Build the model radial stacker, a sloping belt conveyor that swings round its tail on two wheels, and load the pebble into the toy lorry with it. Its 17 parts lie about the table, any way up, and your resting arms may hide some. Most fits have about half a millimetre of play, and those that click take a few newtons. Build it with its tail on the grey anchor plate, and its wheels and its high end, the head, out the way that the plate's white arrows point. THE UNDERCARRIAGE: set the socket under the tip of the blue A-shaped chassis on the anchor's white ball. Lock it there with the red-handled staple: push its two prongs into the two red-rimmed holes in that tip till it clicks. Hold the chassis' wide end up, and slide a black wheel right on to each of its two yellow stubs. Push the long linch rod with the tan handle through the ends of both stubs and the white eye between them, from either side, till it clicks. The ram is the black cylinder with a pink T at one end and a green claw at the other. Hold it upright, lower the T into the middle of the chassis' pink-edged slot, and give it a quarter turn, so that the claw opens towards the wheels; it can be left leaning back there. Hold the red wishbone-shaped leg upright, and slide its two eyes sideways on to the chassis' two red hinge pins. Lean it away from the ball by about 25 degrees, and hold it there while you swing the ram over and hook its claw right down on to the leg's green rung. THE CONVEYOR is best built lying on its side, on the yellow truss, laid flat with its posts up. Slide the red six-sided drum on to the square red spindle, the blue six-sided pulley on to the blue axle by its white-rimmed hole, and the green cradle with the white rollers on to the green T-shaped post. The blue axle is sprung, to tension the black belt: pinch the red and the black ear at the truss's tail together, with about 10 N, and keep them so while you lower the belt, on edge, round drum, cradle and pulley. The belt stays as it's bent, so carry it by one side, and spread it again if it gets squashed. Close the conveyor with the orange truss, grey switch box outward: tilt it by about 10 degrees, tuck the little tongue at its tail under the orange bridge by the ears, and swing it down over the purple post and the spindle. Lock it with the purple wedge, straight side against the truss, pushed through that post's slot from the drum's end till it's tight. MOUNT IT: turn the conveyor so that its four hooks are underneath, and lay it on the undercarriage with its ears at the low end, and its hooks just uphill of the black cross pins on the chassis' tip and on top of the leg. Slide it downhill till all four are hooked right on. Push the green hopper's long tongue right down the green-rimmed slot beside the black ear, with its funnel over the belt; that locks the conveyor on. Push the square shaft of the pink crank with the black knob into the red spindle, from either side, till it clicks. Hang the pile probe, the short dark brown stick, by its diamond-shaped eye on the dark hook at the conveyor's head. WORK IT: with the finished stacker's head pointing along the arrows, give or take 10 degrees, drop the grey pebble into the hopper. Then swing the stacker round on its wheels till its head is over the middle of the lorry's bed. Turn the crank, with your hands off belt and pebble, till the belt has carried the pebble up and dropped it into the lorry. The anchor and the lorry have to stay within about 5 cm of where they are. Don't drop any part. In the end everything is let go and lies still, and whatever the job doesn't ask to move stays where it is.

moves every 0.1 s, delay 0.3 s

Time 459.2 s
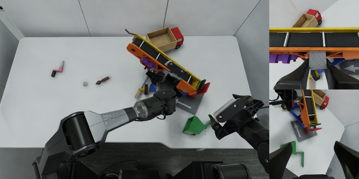C566 R569648299489571569572458556089 L524670339511568573581536454030

L500496501
L500496501
L499497501
L499498501
hold
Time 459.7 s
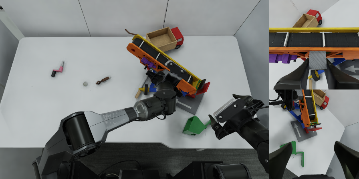C566 R569648299489571569572458556089 L524670340511567573581536454030

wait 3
L499500500
L498500500
L498501500
L497502500
L496504501
L495507501
L496508501
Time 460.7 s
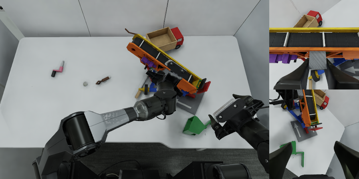C566 R569648299489571569572458556089 L524670340511567574581536455030

L497508501
L499505500
L500504500
L501503499
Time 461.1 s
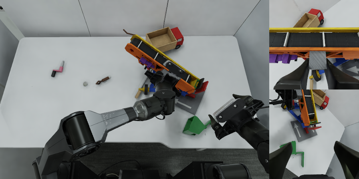C566 R569648299489571569572458556089 L523671340510567574582537456030

L501502499
L501502499
L500502499
L500502499
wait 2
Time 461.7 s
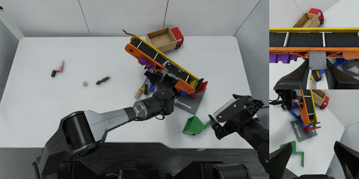C566 R569648299489571569572458556089 L523672340510567574582537456030

L500498501
L500498501
hold
hold
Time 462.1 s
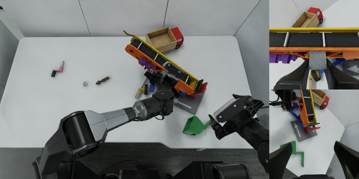C566 R569648299489571569572458556089 L523673340511567573581537455030

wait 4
L500502500
L499505501
L499508502501500499490
L499508501
L499506500
L499504500
L499503500
L499503500
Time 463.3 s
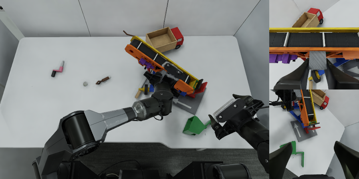C566 R569648299489571569572458556089 L522674341512566574582536455030

L499503500
L499503500
L499502500
L500502500
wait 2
L503503498
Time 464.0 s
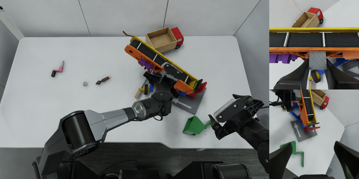C566 R569648299489571569572458556089 L522674341512566574582536455030

L506504497
L506504497
L506504497
L508504496
L508504496
L509505495
L512507494
